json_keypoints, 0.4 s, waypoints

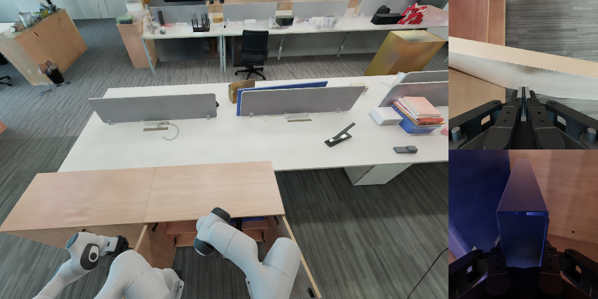R 412 -200 134, 90 -38 -24, 26 0 97, 35. L 179 506 366, 0 -41 -91, -100 2 -1, 1. Camera -45 -65 1558, 62 -2 -78, -5 -100 -2
{"right": {"points": [304.6, -154.8, 162.4, 405.2, -200.0, 107.5, 419.2, -199.9, 160.7]}, "left": {"points": [178.9, 555.0, 475.7, 167.8, 505.9, 366.3, 189.3, 505.4, 366.4]}}

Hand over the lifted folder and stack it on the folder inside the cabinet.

{"right": {"points": [304.6, -154.9, 162.6, 402.5, -200.2, 98.0, 421.7, -200.0, 170.3]}, "left": {"points": [179.1, 555.2, 476.2, 168.7, 506.2, 366.7, 188.7, 505.8, 366.8]}}
